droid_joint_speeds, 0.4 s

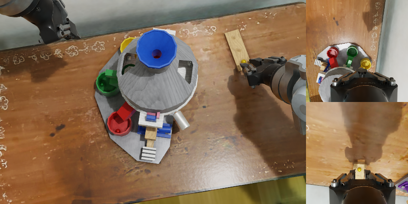R joints 24 41 -93 90 -74 22 -16, 597 -212 29, 50 20 -84, -39 92 0, 22. L joints -59 -62 110 -75 112 -31 -58, 577 145 240, 6 -23 -97, 98 22 0, 0. Camera 308 -7 864, 23 2 -97, 0 -100 -2

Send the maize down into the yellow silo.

[-0.04, 0.06, 0.00, -0.08, 0.00, -0.03, 0.02, 0.82, 0.00, 0.00, 0.00, 0.00, 0.00, 0.00, 0.00, 1.00]
